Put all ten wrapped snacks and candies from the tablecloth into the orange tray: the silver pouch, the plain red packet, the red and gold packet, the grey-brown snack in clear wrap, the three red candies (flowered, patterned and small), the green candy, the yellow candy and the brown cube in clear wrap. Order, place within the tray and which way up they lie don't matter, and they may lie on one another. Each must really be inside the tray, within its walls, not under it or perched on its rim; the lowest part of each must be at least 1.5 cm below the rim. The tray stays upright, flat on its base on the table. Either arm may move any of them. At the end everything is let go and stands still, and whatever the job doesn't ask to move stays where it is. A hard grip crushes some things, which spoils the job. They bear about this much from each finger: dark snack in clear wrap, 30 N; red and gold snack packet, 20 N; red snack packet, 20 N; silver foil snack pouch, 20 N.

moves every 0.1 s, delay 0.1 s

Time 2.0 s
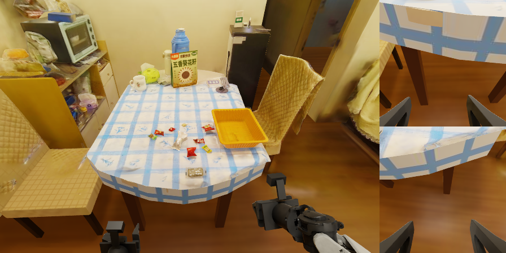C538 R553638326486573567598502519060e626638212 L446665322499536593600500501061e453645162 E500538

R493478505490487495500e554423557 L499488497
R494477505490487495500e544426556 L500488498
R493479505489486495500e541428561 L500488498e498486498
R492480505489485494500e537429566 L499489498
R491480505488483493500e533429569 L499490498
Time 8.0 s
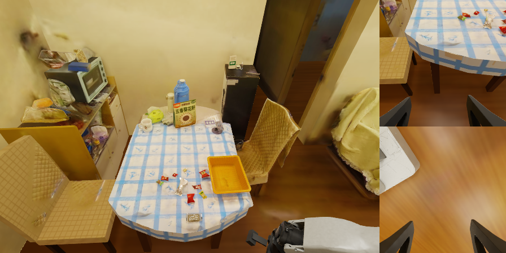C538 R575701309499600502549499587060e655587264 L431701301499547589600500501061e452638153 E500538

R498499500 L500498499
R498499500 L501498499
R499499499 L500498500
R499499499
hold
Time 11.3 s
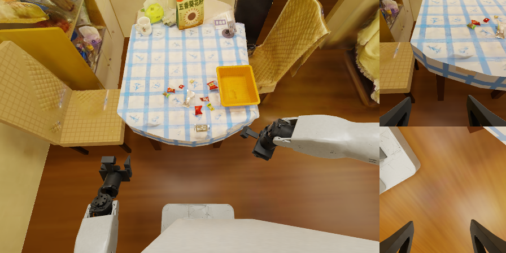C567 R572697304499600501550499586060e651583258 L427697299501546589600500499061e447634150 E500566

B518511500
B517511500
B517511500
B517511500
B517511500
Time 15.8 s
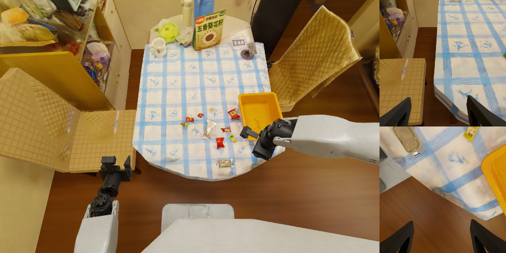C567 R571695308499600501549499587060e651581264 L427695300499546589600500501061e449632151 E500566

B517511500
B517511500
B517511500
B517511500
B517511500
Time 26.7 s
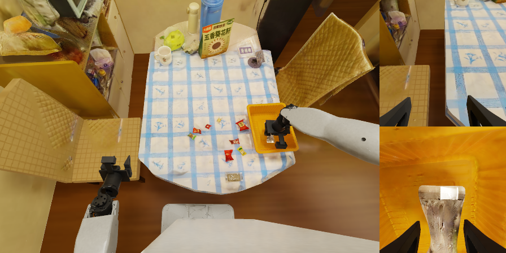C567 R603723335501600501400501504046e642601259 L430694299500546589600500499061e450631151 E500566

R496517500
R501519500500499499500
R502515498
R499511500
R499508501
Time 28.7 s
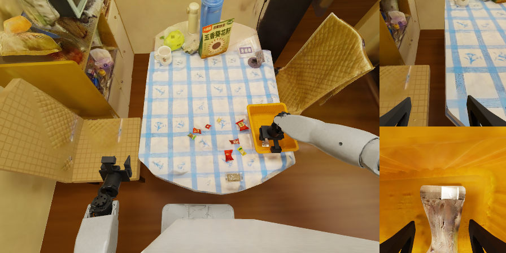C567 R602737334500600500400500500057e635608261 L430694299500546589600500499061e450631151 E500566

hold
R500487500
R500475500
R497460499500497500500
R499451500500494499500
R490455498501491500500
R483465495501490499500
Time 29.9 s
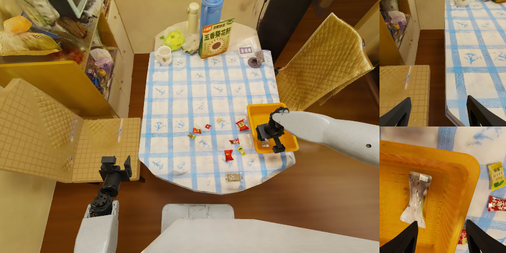C567 R590715327504600501403504477050e645598258 L430694299500546589600500499061e450631151 E500566

R464498483500489500500
R466501484500489499500
R468504484500490499500
R478503490500494500500
R481507491500494500500
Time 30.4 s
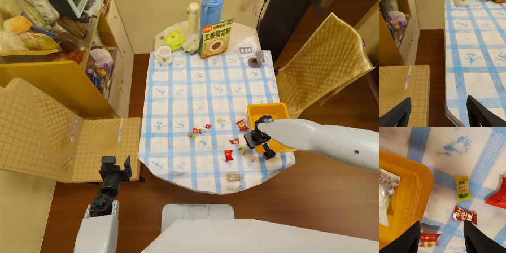C567 R575715320505600502408506461046e641601260 L430694299500546589600500499061e450631151 E500566

R485510492501494499500
R485512491500494499500
R488508493500496500500
R493508497
R497508499
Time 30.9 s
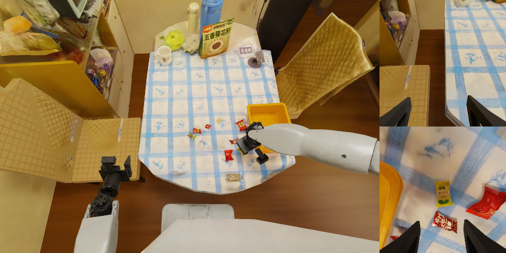C567 R568720316506600503412507453046e638604262 L430694299500546589600500499061e450631151 E500566

R499509500e495508496
R498509498e495508495
R495510494499499501500
R496508497
R498506500
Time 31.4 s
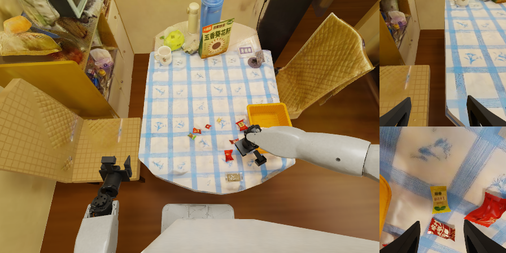C567 R568724315506600503412507453046e636607260 L430694299500546589600500499061e450631151 E500566

R498504500
R498502499
R498501499
hold
hold
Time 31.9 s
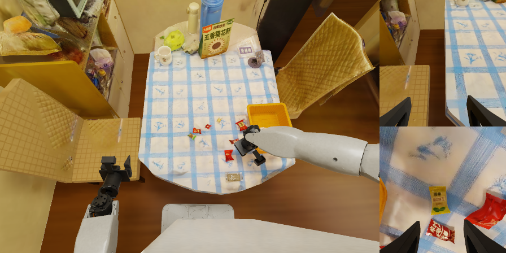C567 R568725316506600503412507452046e634608261 L430694299500546589600500499061e450631151 E500566

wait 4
R503509501498499498500
R505517501496499497500
R503515501496499497500
R499511501497499499500
R500511501498499499500
R502511500498499498500
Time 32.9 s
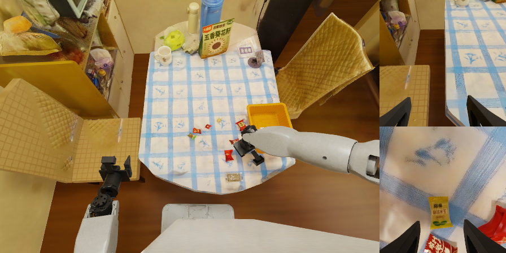C567 R569733316509600498413507451046e630611263 L430694299500546589600500499061e450631151 E500566

R501508500
R500505500498500499500
R500505500e495506497
R500506499e496506496
R500506496
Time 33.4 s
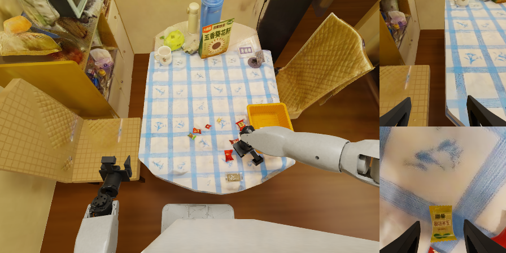C567 R570737316511599496414508450046e627613264 L430694299500546589600500499061e450631151 E500566

R500503498
R500502501
R501501501500500500471
R500501500500499500471
R500500500500500500484
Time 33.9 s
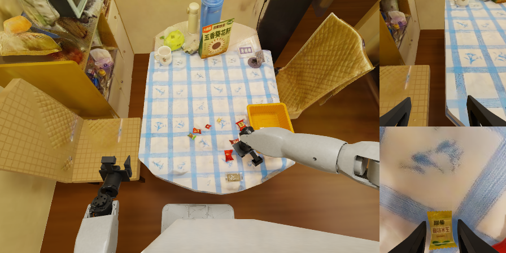C567 R570738316511599495414507450029e626614263 L430694299500546589600500499061e450631151 E500566

R500499500500500500492
R500500500500500500492
R500500500500500500492
R500489500500500500506
R499478499
R500461499500502501500
R506451503501504501500
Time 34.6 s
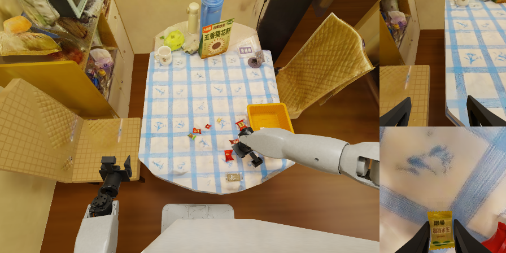C567 R568735313511599495414507450025e628612262 L430694299500546589600500499061e450631151 E500566

R517452509502505502500
R524460509501505502500
R532473507500506501500e526473496
R536481508501506501500e523475497
R538488510501506501500
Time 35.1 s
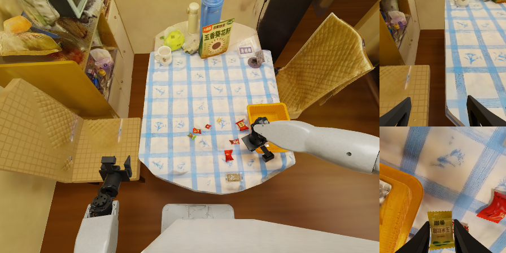C567 R577718316508600495410505457025e640603259 L430694299500546589600500499061e450631151 E500566

R538491512502506501500
R538495511501506501500
R540497511501506501500
R541496512502506500500
R540495512502506500500
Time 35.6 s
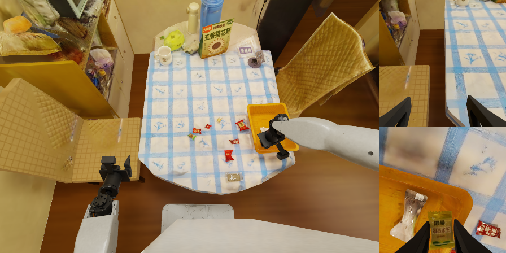C567 R593716319504600496406502466025e647597256 L430694299500546589600500499061e450631151 E500566

R539497511501506501500
R539498512502506501500
R538504512502506500500
R536509510502505500500
R530518508501505500500
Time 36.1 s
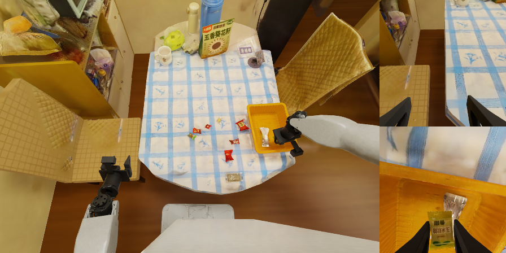C567 R610718324502600498403501475025e651594253 L430694299500546589600500500061e450631151 E500566

R521523505501505501500
R510518501500503501500
R500518499500502501500
R497517500
R500518502501502500500
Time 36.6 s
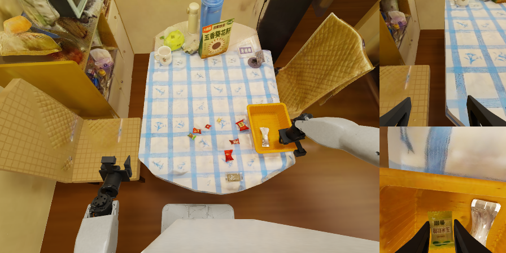C567 R618727327501600500402500482025e649597254 L430694299500546589600500499061e450631151 E500566

R500514499e492512498
R500511499
R499510497
R499508500
R499506501
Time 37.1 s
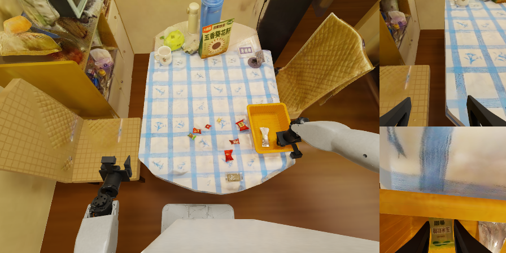C567 R619734326501600500401501483025e645602254 L430694299500546589600500500061e450631151 E500566

R499506501
R499506500
R500504499
R499502500500500500514
R499500501500500501511
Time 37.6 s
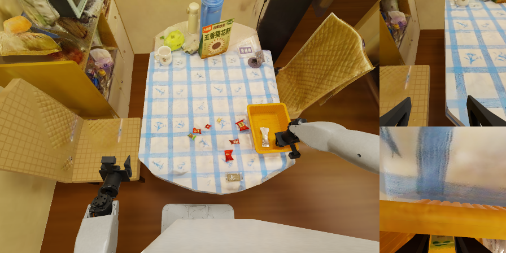C567 R618737327501600500401501483027e643604255 L430694299500546589600500500061e450631151 E500566

R500499501500500501506
hold
hold
hold
R500486500
R500473500
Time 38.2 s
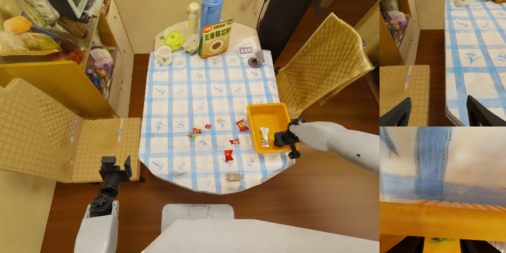C567 R618737327500600500401500483036e643603255 L430694299500546589600500500061e450631151 E500566

R496458501500503500500
R498448507502507500500
R487454511503508501500
R480467510502508501500
R472482510501508501520
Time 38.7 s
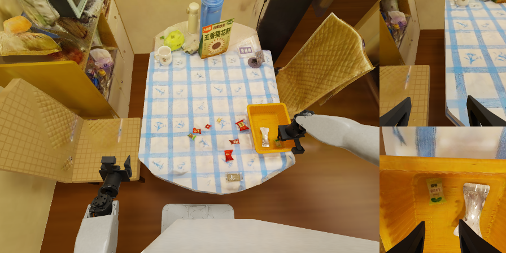C567 R615717330502600503400502494036e650596252 L430694299500546589600500499061e450631151 E500566

R463490509501507502520
R460496511502507501512e487505515
R459498511502507501500e485506517
R460496517502506501500
R460494520503507501500
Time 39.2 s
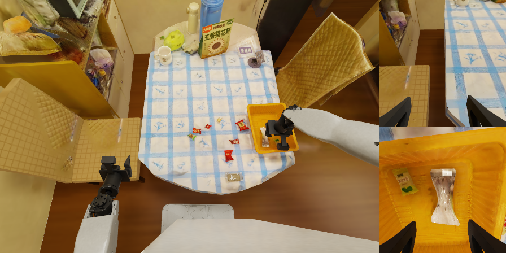C567 R600716333502600504400502505055e646599256 L430694299500546589600500500061e450631151 E500566

R460496517502508501500
R462498514502508501500
R463499514502507501500
R463500513502507501500
R462501513501508500500
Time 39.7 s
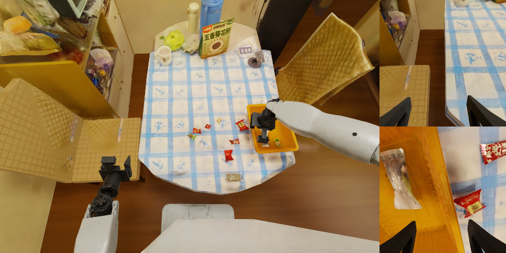C567 R583715342503600509402501519055e637605262 L430694299500546589600500500061e450631151 E500566

R462501513501508500500
R461503514502507501500
R461505513502507501500
R463508512501508500500
R463509511501508500500
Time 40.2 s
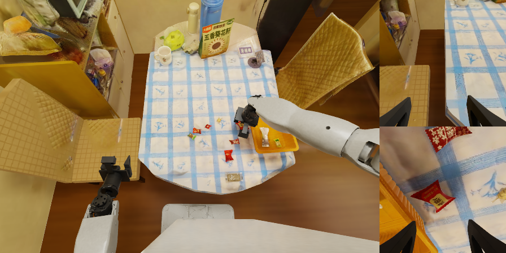C567 R567717349505599512405501532055e624611268 L430694299500546589600500500061e450631151 E500566

R462510512501508500500
R463511512501507500500
R476507506500504501500e475511502
R479506505500504501500e478510501
R483508505501505500500
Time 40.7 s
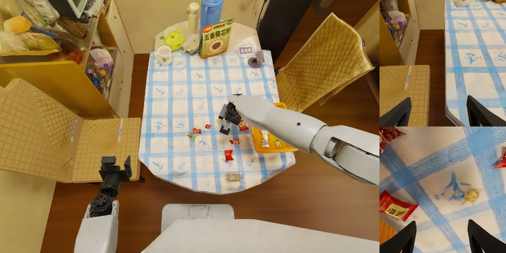C567 R551721355506599513410500543055e609618272 L430694299500546589600500500061e450631151 E500566

R485509506501505499500
R484505503
R485503503500502500500
R490503504
R492503504500503499500
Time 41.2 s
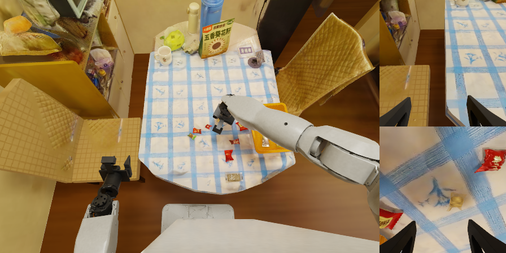C567 R546725357508599514412500548055e601620273 L430694299500546589600500500061e450631151 E500566

R491502504
R491501503501502500500
R491501503
R493501503500502500500
R494501503
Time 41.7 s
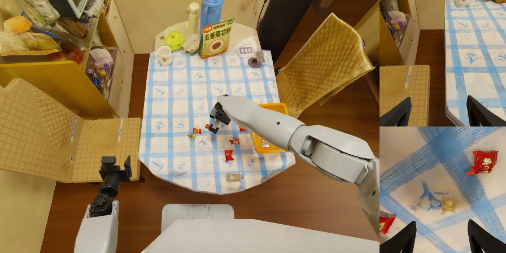C567 R543727358510599514414501551055e596622274 L430694299500546589600500500061e450631151 E500566

R495499502
R497498501
R500498501
hold
R500498501
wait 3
R502508504498500502500
R503516506496500503500
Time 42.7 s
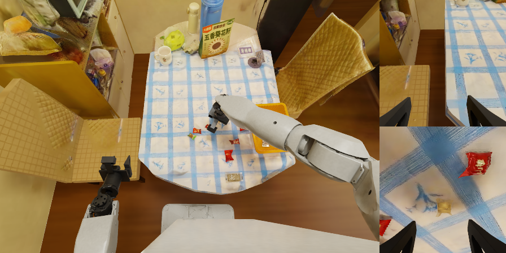C567 R542728359509599514414501552055e594622275 L430694299500546589600500500061e450631151 E500566

R503514504496500502500
R497510503498499502500
R494509502498499503500
R496509501
R498508500498499501500
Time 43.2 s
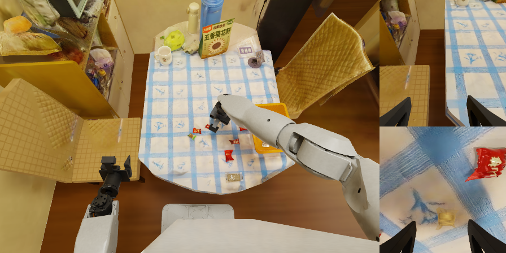C567 R543735360505599509414500552055e587623276 L430694299500546589600500500061e450631151 E500566

R498505500
R498504501
R497505502
R497503501
R497502500
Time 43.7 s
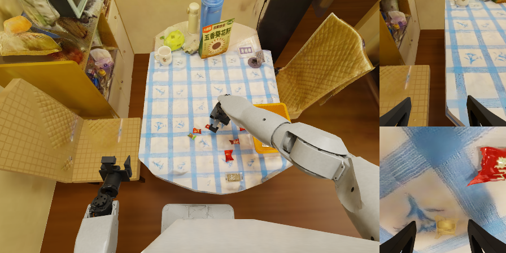C567 R543738361504600507415500552055e583623277 L430694299500546589600500500061e450631151 E500566

R498502500
R499502500500499500495
R498501500500499500495
R498500500500499500490
R498500500500500500490
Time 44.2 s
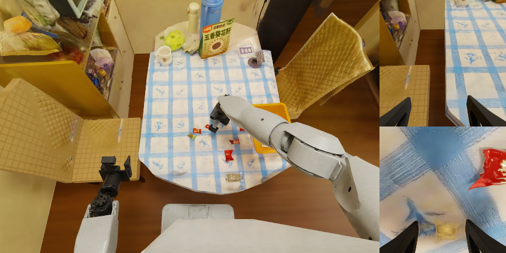C567 R543739361504600507414500552049e581623277 L430694299500546589600500500061e450631151 E500566

R496500500501500501490
R495500500501500501490
R496499501501499501490
R497499501500499501490
R497499500500499500490
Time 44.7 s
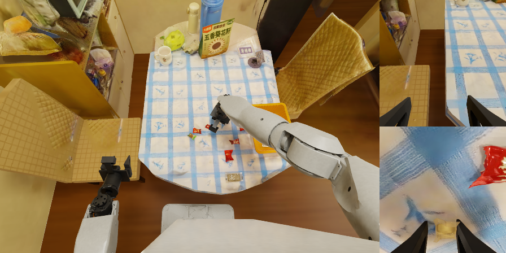C567 R544739361505600507414500552028e581623277 L430694299500546589600500500061e450631151 E500566

R496499500501500501490
R496499500501500501491
R499499499500500500493
R502499499499500499495
R502499499499500499495
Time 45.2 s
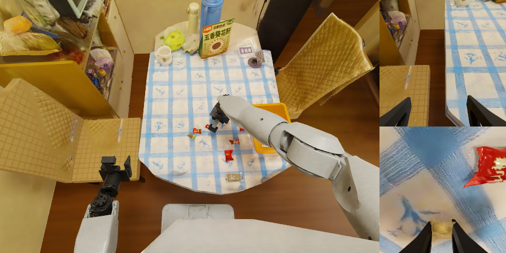C567 R543739362504600508414499552020e581623277 L430694299500546589600500500061e450631151 E500566

R500499500500500500505
hold
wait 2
R502488500
R503476500
R510466501
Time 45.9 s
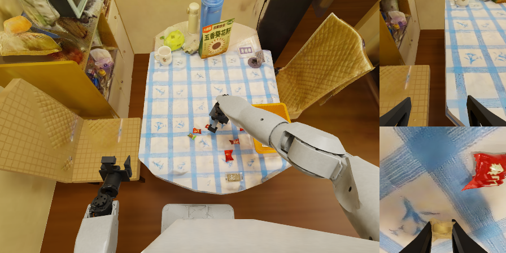C567 R541737360504600507414500550021e584622277 L430694299500546589600500500061e450631151 E500566

R522462503
R531465505500501500500
R534470505
R536477503499500501500
R537482501
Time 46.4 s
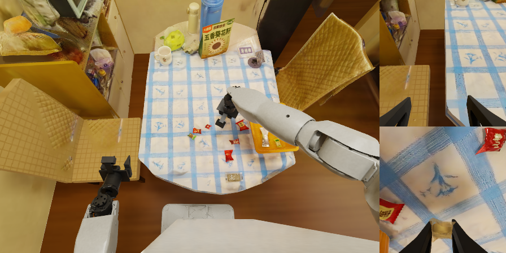C567 R551722361504600507414500551021e601619275 L430694299500546589600500500061e450631151 E500566

R539486502498501500500
R540488502
R539489503
R539490503499500501500
R540493502
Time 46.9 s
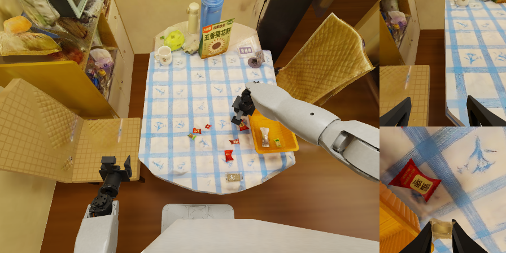C567 R568717361503600504414501551021e614614273 L430694299500546589600500500061e450631151 E500566

R541495503
R540497503499501501500
R540499502
R540504503
R540509503499500500500
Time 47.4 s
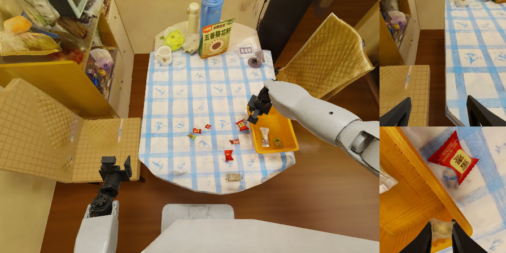C567 R586716361501600502414500551021e621611271 L430694299500546589600500500061e450631151 E500566

R533519501e493505499
R525524502499500500500e485508502
R511520498
R498520496
R495519499
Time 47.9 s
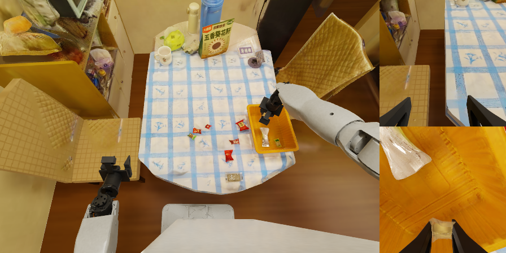C567 R600724362501600501414500552021e619613271 L430694299500546589600500500061e450631151 E500566

R499520500499500500500
R500515500
R499511500
R498509501
R499508500
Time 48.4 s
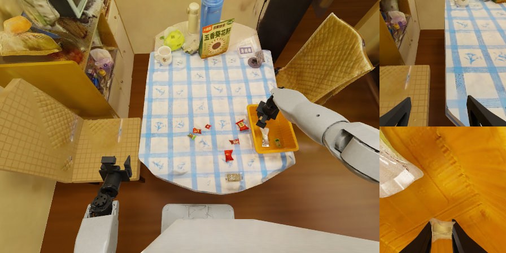C567 R599733362500600500414500551021e612616273 L430694299500546589600500500061e450631151 E500566

R499507500
R499506501
R499506501
R498504501
R498502501500500500514
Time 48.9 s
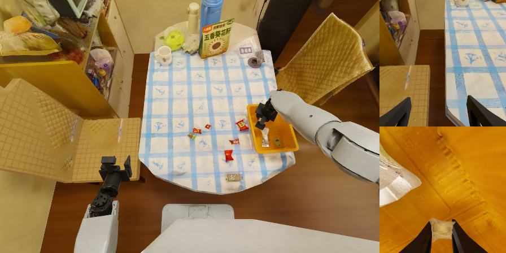C567 R599737361500600500414500552021e607617274 L430694299500546589600500500061e450631151 E500566

R499500501500500500511
R500499501500500500507
Re500495504
Re500495504
R500497503
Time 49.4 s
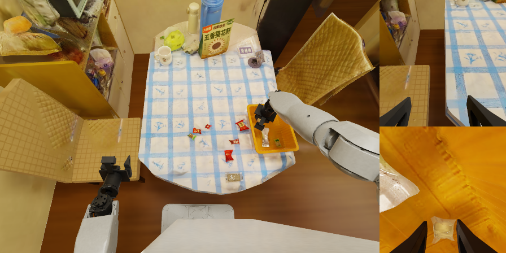C567 R599738360500600499414501551031e606617275 L430694299500546589600500500061e450631151 E500566

R501497503
hold
R501501498
hold
hold
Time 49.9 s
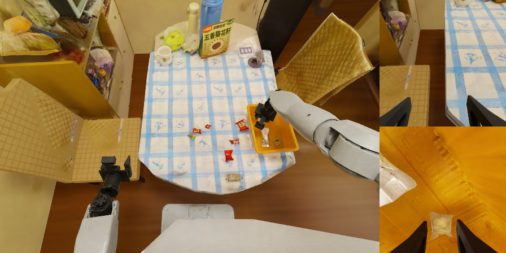C567 R599737361500600500414500551031e606616275 L430694299500546589600500500061e450631151 E500566

hold
hold
hold
R500486501
R500473501
R497459500
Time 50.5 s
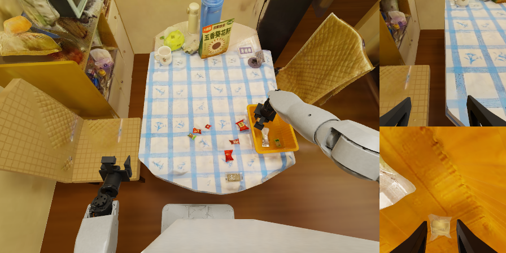C567 R597735361500600499414501551031e609616275 L430694299500546589600500500061e450631151 E500566

R500451499
R491458496500501500500
R481468495
R471482492500501500526
R462489490501500501526
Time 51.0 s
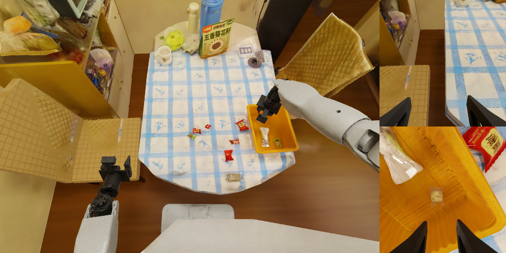C567 R594716361501600500415501553037e623610271 L430694299500546589600500500061e450631151 E500566

R461497487500500501515
R462501486
R461502488499501501500
R459501488
R459501488
